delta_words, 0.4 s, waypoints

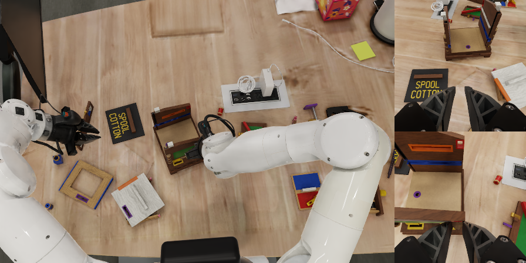R 11 1037 410, -19 87 46, 93 1 37, 12. L -319 979 422, 62 76 17, 27 0 -96, 13. Camera 1169, -1 91 40, 100 1 0

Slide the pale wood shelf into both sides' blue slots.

R right 2 down 4 near 1 tipaway 0 close 12 L right 0 tipaway 0 open 1
